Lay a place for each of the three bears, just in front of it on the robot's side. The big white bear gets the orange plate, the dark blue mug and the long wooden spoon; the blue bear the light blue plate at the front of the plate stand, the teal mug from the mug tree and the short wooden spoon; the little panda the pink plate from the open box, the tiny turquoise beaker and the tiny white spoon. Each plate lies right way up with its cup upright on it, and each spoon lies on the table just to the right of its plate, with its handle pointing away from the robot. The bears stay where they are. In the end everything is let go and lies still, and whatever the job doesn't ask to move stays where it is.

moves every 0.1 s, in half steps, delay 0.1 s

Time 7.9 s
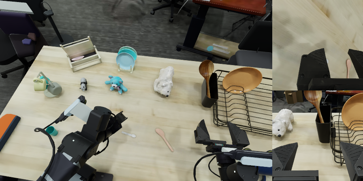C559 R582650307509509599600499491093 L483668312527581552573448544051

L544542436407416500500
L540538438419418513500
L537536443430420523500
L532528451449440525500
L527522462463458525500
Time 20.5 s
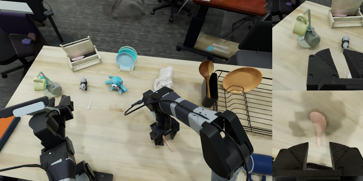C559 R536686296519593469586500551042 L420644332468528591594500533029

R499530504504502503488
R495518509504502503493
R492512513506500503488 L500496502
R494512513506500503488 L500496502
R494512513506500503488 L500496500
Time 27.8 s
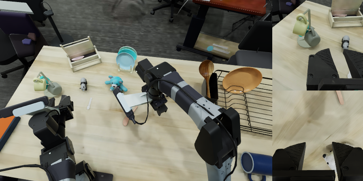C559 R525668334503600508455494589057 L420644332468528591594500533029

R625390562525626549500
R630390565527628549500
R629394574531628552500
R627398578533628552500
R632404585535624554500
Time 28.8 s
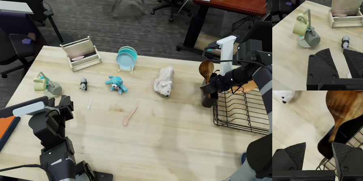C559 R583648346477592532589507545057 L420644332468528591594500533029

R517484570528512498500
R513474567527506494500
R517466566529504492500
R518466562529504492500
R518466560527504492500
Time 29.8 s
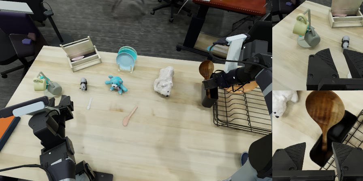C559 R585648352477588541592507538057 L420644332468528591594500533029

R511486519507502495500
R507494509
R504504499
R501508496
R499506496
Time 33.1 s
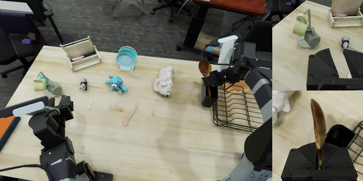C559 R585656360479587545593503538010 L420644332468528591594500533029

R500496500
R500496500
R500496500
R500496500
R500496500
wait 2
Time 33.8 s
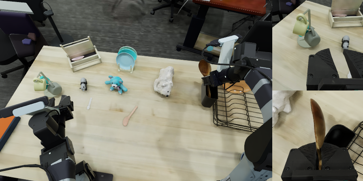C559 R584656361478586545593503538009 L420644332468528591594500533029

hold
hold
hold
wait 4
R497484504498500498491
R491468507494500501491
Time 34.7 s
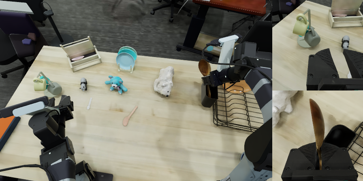C559 R584655360478586545592504538009 L420644332468528591594500533029

R491432507503500504491
R492412499509498507491
R497400480511500511491
R502386471513502510491
R512378454510508497491
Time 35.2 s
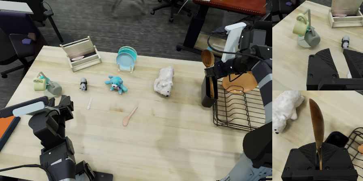C559 R583641363475583549592504540009 L420644332468528591594500533029

R518372441508510481491
R503410417495490444491
R493458398480472412491
R472510399468442399491
R474536411464424396492
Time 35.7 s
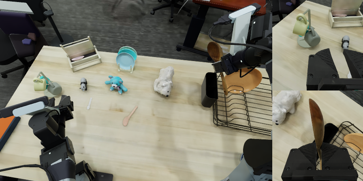C559 R581623354491586550587482546009 L420644332468528591594500533029

R494548424463414402492
R503552429459410405492
R503546435458408411492
R494542438456404415492
R492542439453402418492
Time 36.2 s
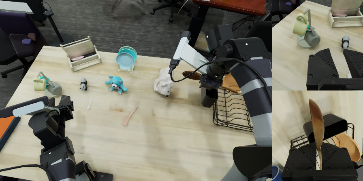C559 R571634342517594530531466589009 L420644332468528591594500533029

R494544438449402420492
R496544438445404421492
R496544440443404421492
R496550438437408422492
R498556436431410420492
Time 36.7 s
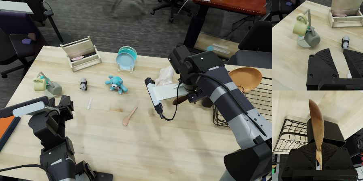C559 R561645332540589522462494592009 L420644332468528591594500533029

R499568434425414419492
R503578431418416418492
R516590423415424423492
R528594420412434429492
R541586432428454443492
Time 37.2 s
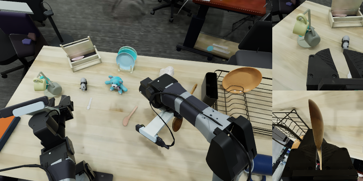C559 R555662319564576513431549553009 L420644332468528591594500533029

R544576450446470459492
R540560470466480470492
R532550484479486479492
R529538488485488482492
R529530488487490481492
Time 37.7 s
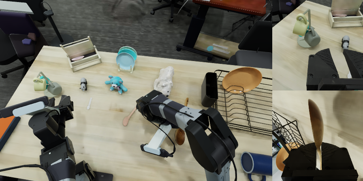C559 R557679312573568504434569529009 L420644332468528591594500533029

R530522486487490480492
R530520486487492480492
R534514481485492480514
R534508481485492478513
R534500479485492480510
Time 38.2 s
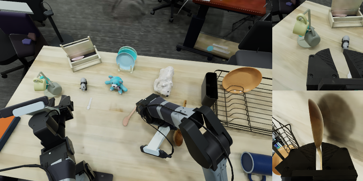C559 R557684312573568504434569529010 L420644332468528591594500533029

R534496481485492480500
R534492481485492480500
R534490481485492480500
R534490481485492480500
R534490481485492480500
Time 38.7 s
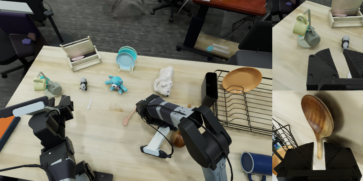C559 R557686312573568504434570528021 L420644332468528591594500533029

R530490482487492481500
R522490485490494485500
R515490490493496491500
R507492495495498495500
R503496496
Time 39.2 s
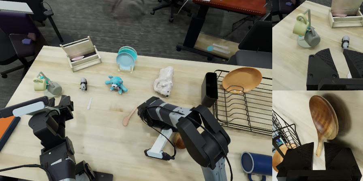C559 R561685310578562504439576522021 L420644332468528591594500533029

hold
hold
hold
hold
R483480492502506500500
R466456484502510500500
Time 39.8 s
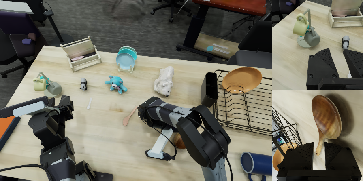C559 R561684310579561503440577521021 L420644332468528591594500533029

R451454494528530512500
R446462505554548525500
R467480510575570536500
R482488517591584544500
R489486524599594549515
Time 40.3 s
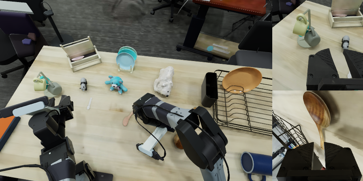C559 R555679310576565502442567547021 L420644332468528591594500533029

R494488527602600551515
R490492530598602552509
R486498532594604552500
R484496534592606554500
R483494539592608554500
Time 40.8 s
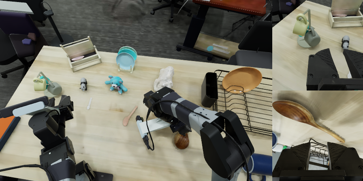C559 R559677312561579501475518595036 L420644332468528591594500533029

R481492541590610555500
R478490547588612555500
R479488551586614557500
R479486553585616559500
R479484555583618560500
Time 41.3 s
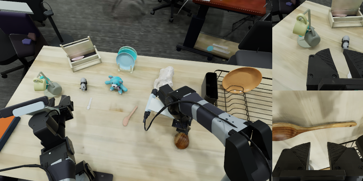C559 R562677314544590505538476589036 L420644332468528591594500533029

R478480561581618560500
R478480565579618562500
R483478569577620562500
R487478570577618562500
R490474576575618563500
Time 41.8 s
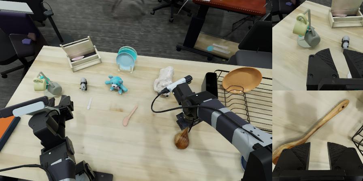C559 R566677315528595513590469531036 L420644332468528591594500533029

R496478573570606559500
R498478575568596554500
R496490563554568539500
R493498555542542527500
R487488556535522520500
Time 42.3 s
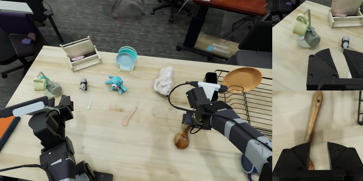C559 R571681315520596521595487472036 L420644332468528591594500533029

R484478559532514516500
R482468563532510514500
R482468561532508514500
R483468557530506512500
R483468555530504512500
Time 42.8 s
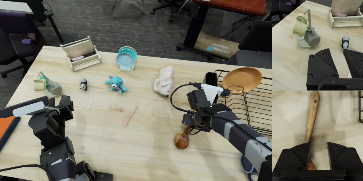C559 R572683316519595523593490466036 L420644332468528591594500533029

R487470550526504511500
R489474542521502509500
R492484531515502506500
R495490521510500503500
R496494513506500501500
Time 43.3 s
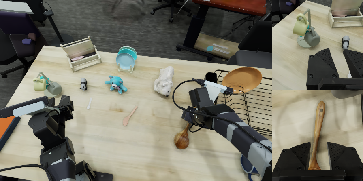C559 R570680321515594532593498463036 L420644332468528591594500533029

R499496506
hold
hold
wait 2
R499516510502500500500
R499532520506500501500
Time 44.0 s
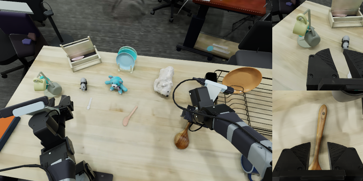C559 R570679322514593535593500463036 L420644332468528591594500533029

R500552514504500499500
R504572501498502498500
R492562499492502497500
R478540503492504497500
R465520513496504499500
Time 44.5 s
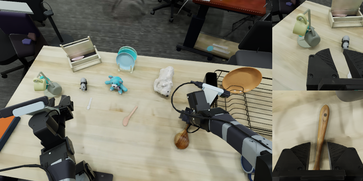C559 R569687323514593535593500462036 L420644332468528591594500533029

R457508522
R455502528499502496500
R459504526497500494500
R476508515497500494500
R495512505495502493500
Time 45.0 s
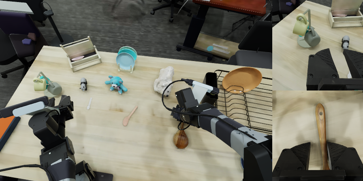C559 R559687327511593536593503464036 L420644332468528591594500533029

R508512497495504493500
R510512497495504493500
R508512499495502493500
R508512499495502493500
R506510499495500495500
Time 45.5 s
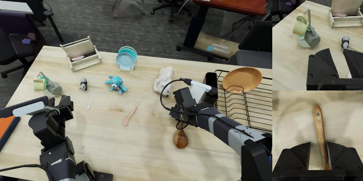C559 R559687328513593536593502463036 L420644332468528591594500533029

R504504499
hold
hold
hold
hold
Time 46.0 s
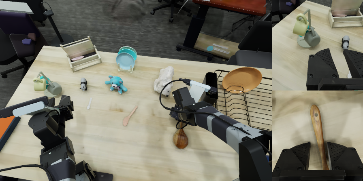C559 R559688328515593534593499463036 L420644332468528591594500533029

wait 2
R504474487494502499500
R510446472490504499500
R511410490497524510500
R511384511509542525500
R515370540520572546500
R520374556527594563500
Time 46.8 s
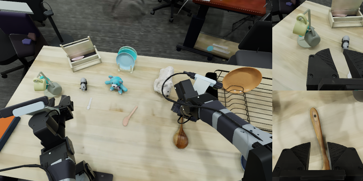C559 R560676330514593533588503453036 L420644332468528591594500533029

R532384560526604571514
R538388561524604573514
R565392566525596563508
R588396573525588553500
R616424569520568530500
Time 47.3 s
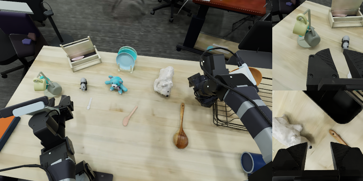C559 R572651345506588547537542417050 L420644332468528591594500533029

R633450563515550510500
R644470551511532490500
R653474544507522477500
R657476542506514469500
R657474544506512467500
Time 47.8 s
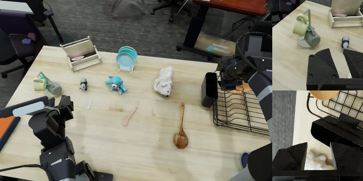C559 R600642358520583552510551415050 L420644332468528591594500533029

R643478544509510475500
R628480550514512482500
R589498545513508490500
R558512541509504495500
R530512528506500497500
